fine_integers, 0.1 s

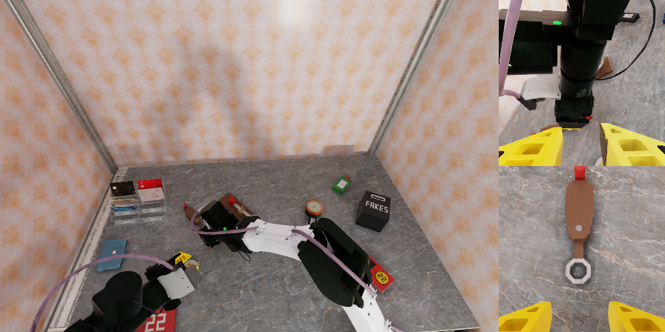R 378 121 63, 53 44 -72, 63 -78 -1, 38. L 200 143 213, 73 -57 -37, -67 -50 -56, 25. Camera -49 8 800, 69 -3 -72, -6 -100 -1
37816,12128,6339,-25455,-8943,-10127,3816,19997,14294,21258,20541,-15691,17618,2483

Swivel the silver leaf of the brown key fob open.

38136,12846,4276,-25547,-8864,-10269,3906,19970,14187,21449,20522,-15625,17733,2510
